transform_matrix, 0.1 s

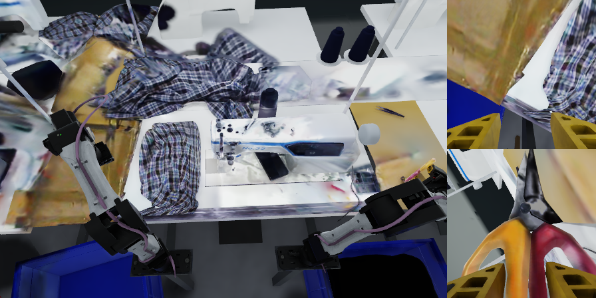R 234 -669 159, 91 -23 -35, -23 44 -87, 31. L 258 421 260, 28 17 -95, 51 -86 0, 40. Camera -174 21 976, 55 0 -84, -3 -100 -2
right matrix: -0.352 -0.227 0.908 0.234 -0.869 0.439 -0.228 -0.669 -0.347 -0.869 -0.351 0.159; gripper: 0.031
left matrix: 0.816 0.507 0.279 0.258 0.478 -0.862 0.168 0.421 0.326 -0.003 -0.945 0.260; gripper: 0.040

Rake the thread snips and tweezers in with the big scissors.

right matrix: -0.354 -0.210 0.911 0.277 -0.866 0.441 -0.234 -0.678 -0.353 -0.872 -0.338 0.158; gripper: 0.000
left matrix: 0.815 0.507 0.280 0.258 0.478 -0.862 0.168 0.421 0.327 -0.003 -0.945 0.260; gripper: 0.039
